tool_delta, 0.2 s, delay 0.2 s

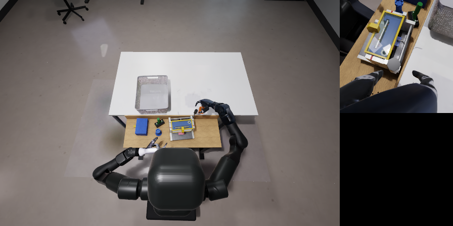R 227 948 443, -52 82 -23, -42 -1 91, 51, tips -18 87 169, -19 155 180, -22 93 113, -40 97 114, -58 100 109. L -58 969 198, 47 3 88, 88 -5 -47, 69, tips -12 95 158, -13 184 161, 3 107 105, 22 112 108, 41 115 108. Camera 1116, 1 92 40, 100 -1 0

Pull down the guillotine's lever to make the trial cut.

R502501527500500499494t500500500i500500500 L500500500500500500505i500500500
